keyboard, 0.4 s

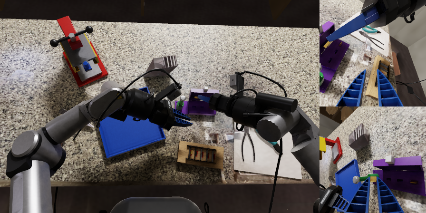R 197 737 306, -54 67 51, 78 62 2, 13. L 140 734 216, 90 40 -17, 9 -56 -82, 22. Camera 848, 5 94 35, 100 -6 0

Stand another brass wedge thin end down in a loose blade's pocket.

R> a13 r26 i9 e3 j26 x5 L> a9 r20 w50 k20 q13 l13
